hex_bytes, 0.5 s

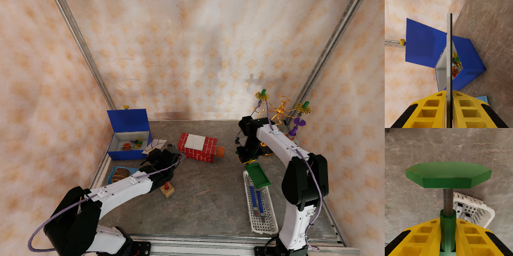R 250 694 436, 0 100 -2, 97 0 26, 14. L -185 643 453, -42 37 83, 40 90 -20, 5. Camera 823, -1 72 69, 100 1 0

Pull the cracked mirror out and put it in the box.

800800800800800800FFF6EE669A1378467272DFFF
